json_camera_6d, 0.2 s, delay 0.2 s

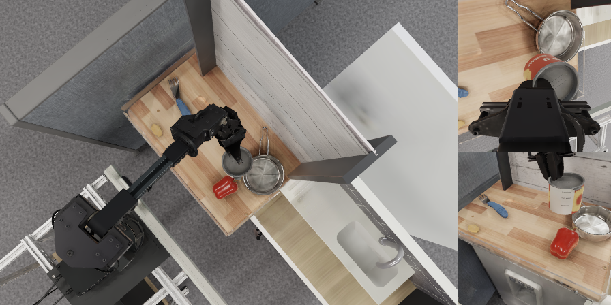R 3 -7 732, 14 34 93, 47 81 -36, 9. Camera 860, 1 -6 -100
{"arm": {"position": [0.003, -0.007, 0.732], "rotation": [0.871, -0.488, 0.049, 0.472, 0.805, -0.359], "gripper": 0.009}}

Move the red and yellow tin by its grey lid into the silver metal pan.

{"arm": {"position": [0.045, 0.017, 0.734], "rotation": [0.874, -0.483, 0.046, 0.463, 0.803, -0.375], "gripper": 0.000}}
